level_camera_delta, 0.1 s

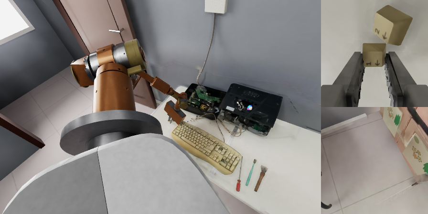R 722 779 -216, 61 74 27, 42 -2 -91, 84. L -97 931 670, -41 91 3, 59 29 -75, 14. Base. Head 65 56. Camera 952, -14 74 65, 98 18 0

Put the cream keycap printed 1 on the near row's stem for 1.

R500500500500500500500 L501496502500501500497 B500500500 E500500
